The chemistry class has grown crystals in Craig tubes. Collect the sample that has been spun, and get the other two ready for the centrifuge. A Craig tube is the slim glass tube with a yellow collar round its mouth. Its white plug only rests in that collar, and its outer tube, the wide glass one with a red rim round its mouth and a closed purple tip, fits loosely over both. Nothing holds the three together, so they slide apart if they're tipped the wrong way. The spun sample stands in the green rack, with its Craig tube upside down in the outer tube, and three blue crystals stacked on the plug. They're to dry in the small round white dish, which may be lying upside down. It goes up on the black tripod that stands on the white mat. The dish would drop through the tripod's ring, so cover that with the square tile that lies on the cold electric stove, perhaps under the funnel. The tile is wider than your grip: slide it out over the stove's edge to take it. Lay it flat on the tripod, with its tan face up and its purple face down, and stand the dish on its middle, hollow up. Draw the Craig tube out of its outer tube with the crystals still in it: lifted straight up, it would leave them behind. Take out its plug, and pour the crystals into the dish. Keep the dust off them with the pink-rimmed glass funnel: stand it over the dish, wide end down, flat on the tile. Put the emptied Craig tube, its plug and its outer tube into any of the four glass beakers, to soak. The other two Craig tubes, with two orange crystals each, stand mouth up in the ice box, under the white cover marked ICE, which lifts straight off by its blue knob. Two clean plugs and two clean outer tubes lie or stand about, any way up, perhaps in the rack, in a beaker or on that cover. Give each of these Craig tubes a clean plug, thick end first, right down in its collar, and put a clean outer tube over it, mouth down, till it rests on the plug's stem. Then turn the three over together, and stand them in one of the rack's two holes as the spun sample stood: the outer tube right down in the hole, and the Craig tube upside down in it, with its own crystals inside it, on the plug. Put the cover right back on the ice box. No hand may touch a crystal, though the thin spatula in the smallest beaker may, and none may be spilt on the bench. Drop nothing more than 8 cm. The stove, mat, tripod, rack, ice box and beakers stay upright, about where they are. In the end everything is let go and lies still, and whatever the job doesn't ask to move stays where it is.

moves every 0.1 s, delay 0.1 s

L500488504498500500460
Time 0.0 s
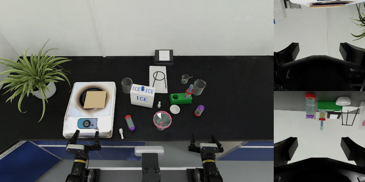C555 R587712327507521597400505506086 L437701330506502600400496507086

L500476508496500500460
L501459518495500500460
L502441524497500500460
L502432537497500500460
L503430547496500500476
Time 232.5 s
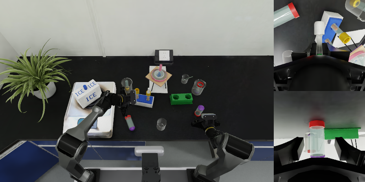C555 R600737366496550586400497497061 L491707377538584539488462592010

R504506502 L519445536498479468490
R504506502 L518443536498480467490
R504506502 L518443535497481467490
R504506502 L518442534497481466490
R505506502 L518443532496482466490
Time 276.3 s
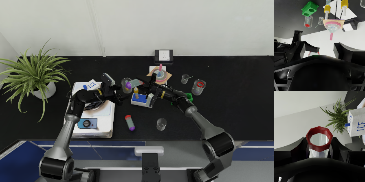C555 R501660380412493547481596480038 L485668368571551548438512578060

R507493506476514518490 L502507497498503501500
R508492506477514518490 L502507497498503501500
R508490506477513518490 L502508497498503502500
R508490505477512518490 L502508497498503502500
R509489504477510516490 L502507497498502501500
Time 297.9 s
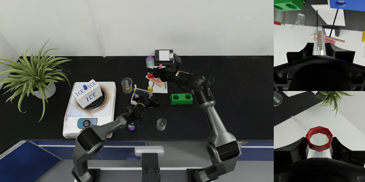C555 R516643380423531555444426463038 L523705386549541577413522543022

L513465435478526484490
L513463435478526482490
L512461434477526481490
L511460436478526480490
L511458437478526480490
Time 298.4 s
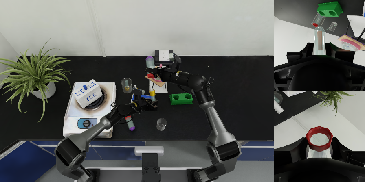C555 R516643380423531555444426463038 L525687364577542548436550558021

L510455441479526479490
L509450444479526478490
L508448452481525478490
L507449457482523479490
L507463468486518484490
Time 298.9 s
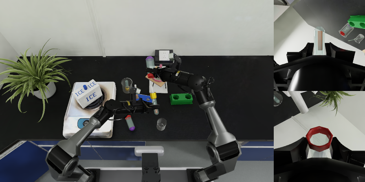C555 R516643380423531555444426463038 L526671348593531521463572559022

L507476475489513488490
L506485481491510490490
L506488484491509491490
L506488484492509491490
L507489484492509492490
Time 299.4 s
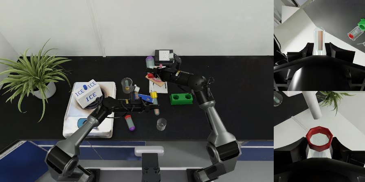C555 R516643380423531555444426463038 L526666346595527514470576558022

L507489484492509492490
L507489484492508492490
L507489484492508492490
L507489484492508492490
L506489485492508492490
L506489486492508492490
L506490487493508492490
L506491487493507493490
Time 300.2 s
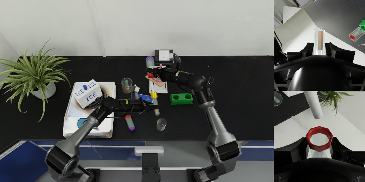C555 R516643380423531555444426463038 L526665345596526512472577558022

L506491488493507493490
L506492488494507493490
L506492488494507493490
L506492488494507493490
L506492488494507494490
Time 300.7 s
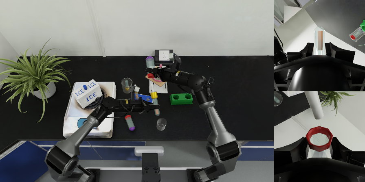C555 R516643380423531555444426463038 L526665344596525512473577557022

L506492488494507494490
L505493490494506494490
L505494491495505495490
L505494492495505495490
L504494492495505495490
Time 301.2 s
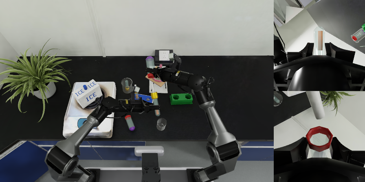C555 R516643380423531555444426463038 L526664344597524511474578557022

L504494492495505495490
L505495492495505495490
L505495492495505495490
L504494492495505495490
L504495492495505495490
L505494492495505495490
L505494492495505495490
L504495492495505495490
L504495492495505495490
L505494492495505495490
L505495492495505495490
L505495492495505495490
L504495492495505495490
L504495492495505495490
L505495492495505495490
L505495492495505495490
L504495492495505495490
L504495492495505495490
L505495492495505495490
L505495492495505495490
L504495492495505495490
L504495492495505495490
L504495492495505495490
L504495492495505495490
L504495492495505495490
L504496493496504496490
L503498495497503498490
L502499497
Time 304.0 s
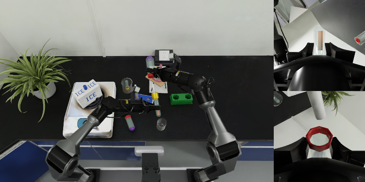C555 R516643380423531555444426463038 L527663342598521507479581555022

L501499498
L501499498
L501499498
L501499498
L501499498
R501502496502500500490 L501499498
R501503492 L501499499
R501503490503500501490
R500500489504500502490
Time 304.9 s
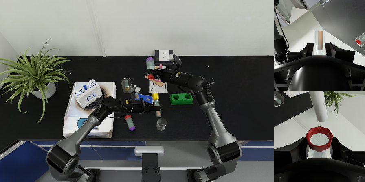C555 R517645379423532556443427463038 L527664342598521506479581555022

R499499488505500502490 L500498499
R499500488505500502490 L500498499
R499501489504500502490
R498500492
R498499495
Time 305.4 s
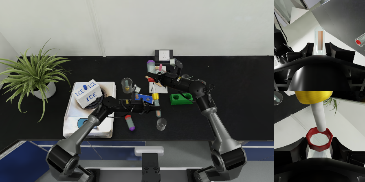C555 R517645376423528557444427460038 L527664342598521505479581554022

R498499496
R498500496
R498500496
R498500496
R498500497
R498500496
R498500497
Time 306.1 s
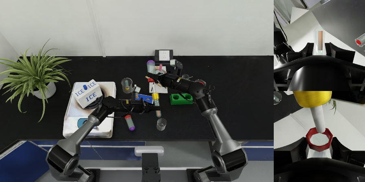C555 R517645375423527558444427459038 L527663342598521505480582554022

R499500498
R499500498
R499500498
R499500498
R499500498
R499500498
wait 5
R501502498
R503504495499500499490
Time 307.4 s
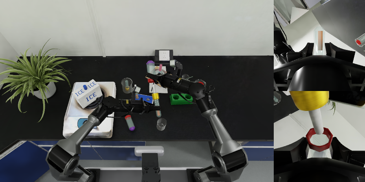C555 R516645374423526557445427459038 L527663342598521505480582554022

R503509491497500499490
R503513488496500498490
R504517487495499498490
R504518486495499498490
R503516489496499498490
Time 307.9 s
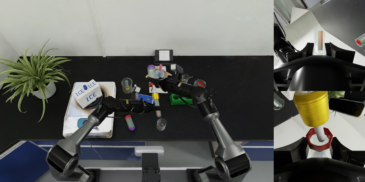C555 R518649369423530556444427462038 L527663342598521505480582554022

R502512491497499498490
R501510493497499499490
R500509494497499499490
R499509494497499499490
R499507495
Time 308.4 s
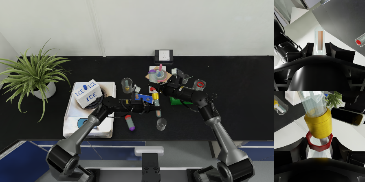C555 R519651366423531555444426463038 L527663342598521505480582554022

R499506495
R499505495
R499505495498499499490
R499505496
R499506496
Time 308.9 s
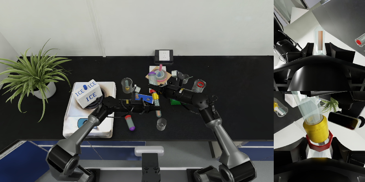C555 R518651363422531555444426462038 L527663342598521505480582554022

R499507496
R499507496498499499490
R499507496
R499507497498499499490
R499508498497499499490
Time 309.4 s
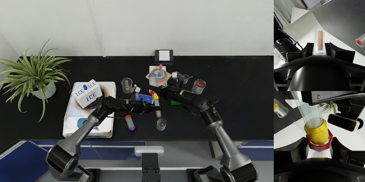C555 R519652362422532555444426463038 L527663341598521505480582554022

R499508499497499499490
R498509499497499499490
R498510499497499498490
R499510500497499498490
R499509500497499499490
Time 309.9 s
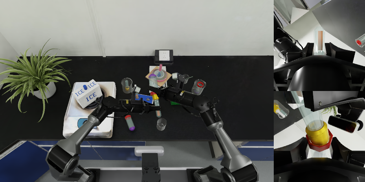C555 R519653361422532554444426463038 L527663341598521505480582554022

R499509500497499499490
R498509501497499498490
R498509501497499498490
R498508501497499499490
R498508501497499499490
R498509502497499498490
R498508502497499498490
R498508501497499499490
R498508501497499499490
R498508501497499498490
R498508502497499498490
R498508501497499499490
R498508501497499499490
R498508502497499498490
R498508502497499498490
R498508501497499499490
R498508501497499499490
R498508502498499498490
R498508501498499498490
R498508501498499499490
R498508501497499499490
R498508502498499498490
R498508502497499498490
R498508502497499498490
R498509499501497499490
R498510496504496499490
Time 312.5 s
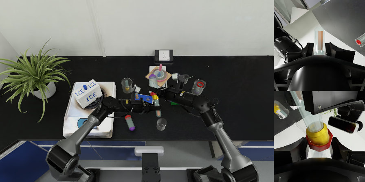C555 R519653361422532554444426463038 L527663342598521505480582554022

R497512493507495498490
R497512493508494498490
R496512492508493499490
R495512491508492499490
R495514490506493499490
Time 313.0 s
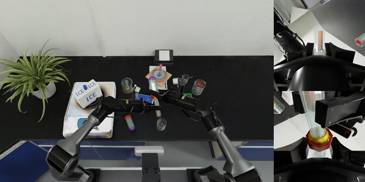C555 R519654358419524554446433449038 L527663342598521506480582554022

R496514489504493499490
R496517487501494499490
R497518487498495499490
R495519488493495500490 L499502497497500500490
R492520490489494500490 L498504495493499500490
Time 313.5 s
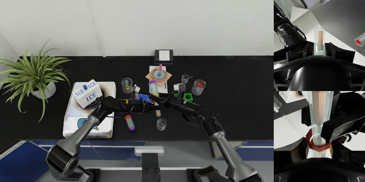C555 R520656354418520553447437443038 L527663342598521506479582554022

R490522490485493500490 L497508493488498500490
R488525487482492500490 L496509491485497501490
R487528486479491499490 L495511490483497501490
R487530486478491499490 L495513490482496501490
R486530485477491499490 L495515491481496502490
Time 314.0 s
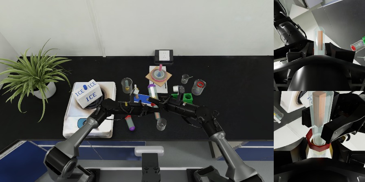C555 R518661351416526547451427453038 L525666338597522505478590539022

R486529484477490499490 L495515492481496502490
R486528484477490499490 L495514492481496502490
R486527483477490499490 L494515492481496502490
R487526481477489499490 L494515492481496502490
R487524481477489500490 L494515492481496502490
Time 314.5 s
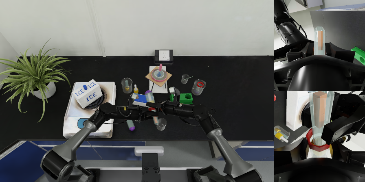C555 R516668348414534537454417468038 L524670335597524504475595517022

R487524479478489500490 L494515492481496502490
R487523479478489500490 L494515492481496502490
R488522478477489500490 L495516492481496502490
R488523477476489500490 L495517492481496502490
R488522475476488500490 L495518493480496503490
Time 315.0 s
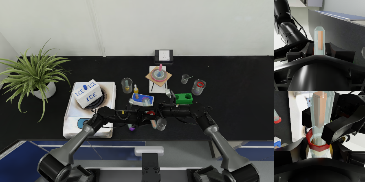C555 R513674344411540524456411485038 L521673331596526503474596494022

R489520475478488501490 L495517493481496503490
R491516478481489501490 L496514495485497502490
R492514478483490501490 L497515496487498502490
R492513479483490501490 L497515496489498502490
R492512478483490502490 L497514496488498502490
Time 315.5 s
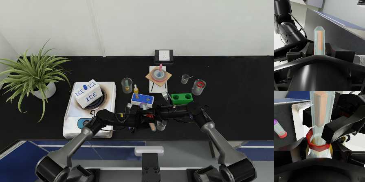C555 R511679341410543513457410498038 L520676329596528502474594476022

R492511478484490502490 L497513496489499502490
R493511479484491502490 L497513496488499502490
R493511479483491502490 L497514495488499503490
R493510479484491502490 L497514495489499502490
R494508481487491502490 L498513496491500502490
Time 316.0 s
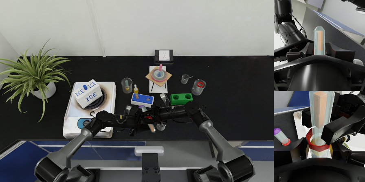C555 R509682338410543505457410507038 L519678327596528502474590465022

R495506483489492502490 L499512497494500502490
R496504483490492502490 L499510498495500502490
R496504483491492502490 L499510498495501502490
R496504484491492502490 L499510498495501502490
R496504484491492502490 L499510498496501502490
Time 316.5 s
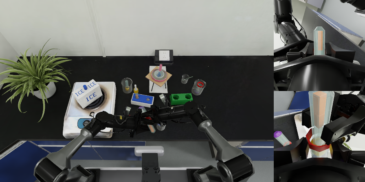C555 R509682338410543504457410508038 L519678327596529502474589463022

R496503483491492502490 L499510498496501502490
R495503483491492502490 L499510498496501502490
R495504483491492502490 L499510498496501502490
R496504484491492502490 L499510498496501502490
R496503484491492502490 L499510498496501502490
R496503484491492502490 L500509498496501502490
R496503484491492502490 L500508499497501502490
R496502484491492502490 L500507499497501501490
R496502484492492502490 L500507499
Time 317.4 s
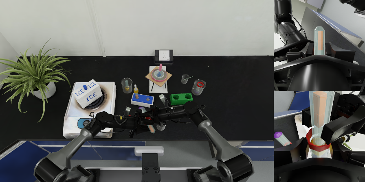C555 R509683338410543504457410509038 L518678326596529501474589462022

R496502484492493502490 L500507499
R496502484492493502490 L501506499
R496502485492493502490 L501506500
R496501485492493502490 L501506500
R496500485492493502490 L501505500
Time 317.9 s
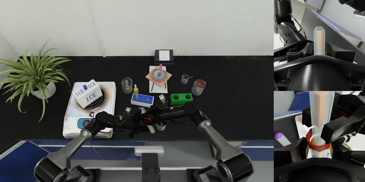C555 R509683337410543503457410509038 L518679326596529500473588462022

R496500485492493502490 L501505500
R496500486493493503490 L501505500
R496501486493493503490 L501505500
R496501485493493502490 L501505500
R496500485493492502490 L500505500
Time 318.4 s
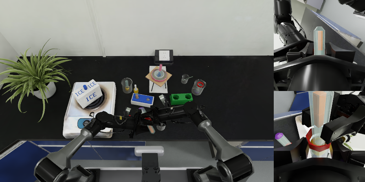C555 R509683337410544503457410510038 L518679326596529500473588461022

R496499485493492503490 L500504500
R496499486493492503490 L500503500
R496498485494492503490 L500503500
R496498485494492503490 L500503500
R496498485494492503490 L500502500
R496498485494492503490 L500502500
R496498485494492503490 L500502500500500501514
R496498485494492503490 L500502500500500501512
R496498485494493503490 L500502500500500501510
R497499489495495502490
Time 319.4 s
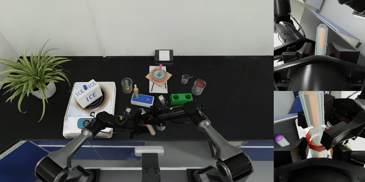C555 R508683335409542498458410512038 L518680326596530500473587459032

R499500493497497501490
R499499494498497500490
R499499494498497500490 L490497500
R499500494498497500490 L481494501
R500499494498497501490 L469491501500499500500
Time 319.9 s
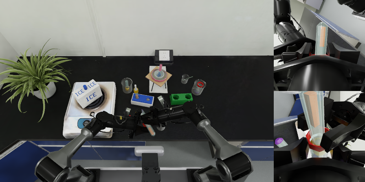C555 R508684335409542498458410512038 L517680326595530499472587459032

R500499494498497501490 L462489502
R508503506492503500490 L473498504509501505500
R516507518487509499490 L486508505517503512500
R524512531480516499490 L496513504524507516500
R527515537477519500490 L499513506527508517500
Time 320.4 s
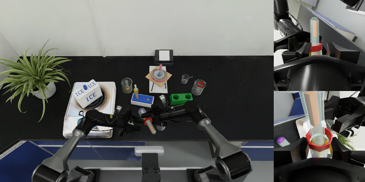C555 R512685341409542502460412524038 L506681328592539501463588470033

R529516538475520501490 L500513508528510517500
R529516537475520502490 L500514511527511517500
R529515537475520503490 L499515513527512518529
R530514538476519504490 L498515514526512518529
R530512539476519505490 L498514514526513518516
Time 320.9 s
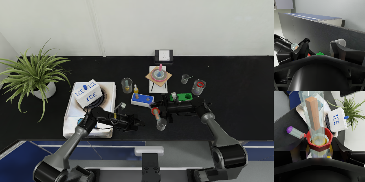C555 R523692355411543514472423557038 L506687329581558501442581503052

R531511538477519506490 L497513515527514518500
R530509536477519507490 L497512516527515518500
R530508535477518508490 L497511517527516517500
R529507534478517510490 L497511517527517517500
R529507533478517511490 L497510517527517517500
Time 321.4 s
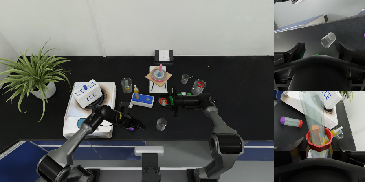C555 R536698373414543527498443582038 L504694331565576503429559539061

R529507533479517511490 L496509518526518517500
R530506533479517511490 L496508519526518517500
R530505534480518511490 L496508519527519518500
R530504534481519511490 L496507519526520518500
R528504533481519511490 L496506520526521518500
